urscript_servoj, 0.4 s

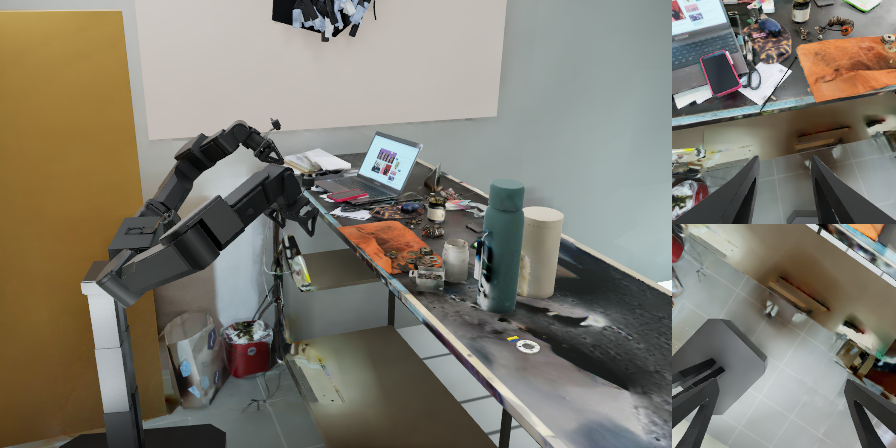R joints -132 44 101 -88 -119 -1 87, 560 -194 168, 27 27 -93, 70 -71 0, 99. L joints 137 -59 -95 108 93 48 -81, 544 318 224, 77 0 -64, 0 -100 -1, 40. Torso joints 120. Base. Camera 456 -1774 756, 12 93 -34, 99 -13 0
servoj([-2.2977, 0.7725, 1.7606, -1.5340, -2.0820, -0.0226, 1.5230]) # right
rq_move(3) # right
servoj([2.3907, -1.0357, -1.6495, 1.8793, 1.6235, 0.8392, -1.4085]) # left
rq_move(153) # left
set_torso([0.120])
set_base([0.000, 0.000, 0.0000])

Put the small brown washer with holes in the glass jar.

rq_move(154) # left
set_base([0.020, -0.002, 0.0000])
